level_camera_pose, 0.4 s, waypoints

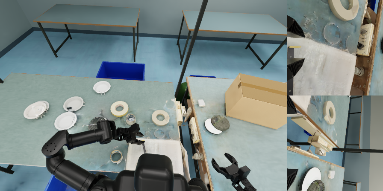R 512 946 298, -30 27 92, 95 -1 31, 94. L 16 1001 423, 69 71 14, 21 -1 -98, 41. Camera 1087, 2 76 65, 100 -3 0
R628736325470527592595499531094 L504750356569571514521499402041

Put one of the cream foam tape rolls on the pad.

L499746355569570515521500402080
